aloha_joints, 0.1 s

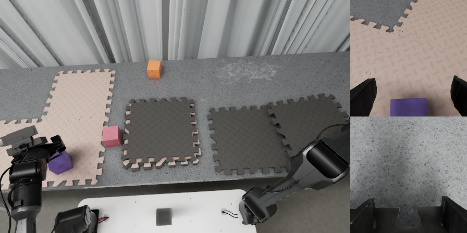R joints -61 106 -84 -29 40 45, 190 -755 61, 6 -61 -79, -100 -9 0, 72. L joints 11 46 -42 11 42 -17, 220 395 152, 72 29 -63, 37 -93 0, 87. Camera -104 -34 795, 52 -2 -85, -7 -100 -2
[0.197, 0.798, -0.732, 0.197, 0.735, -0.302, 0.87, -1.066, 1.842, -1.457, -0.501, 0.701, 0.778, 0.72]

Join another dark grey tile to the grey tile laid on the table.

[0.197, 0.798, -0.732, 0.197, 0.735, -0.302, 0.88, -1.082, 1.873, -1.440, -0.540, 0.678, 0.843, 0.60]
